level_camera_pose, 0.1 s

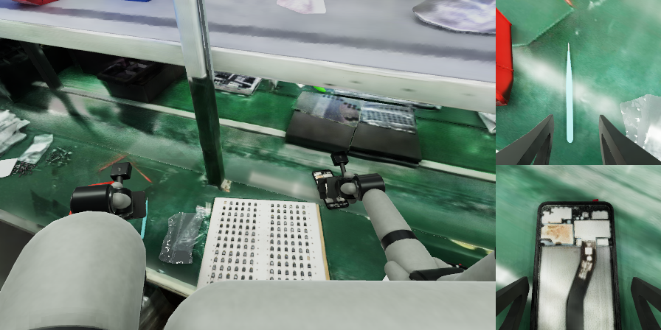R 281 665 534, -9 77 63, 99 0 14, 88. L -321 575 392, -8 84 54, 99 0 15, 38. Base. Camera 683, -1 72 69, 100 1 0
R570666384491577563599500514088 L420644348492584554599500515038 B500500500

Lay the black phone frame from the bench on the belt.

R570665384491577563599500514090
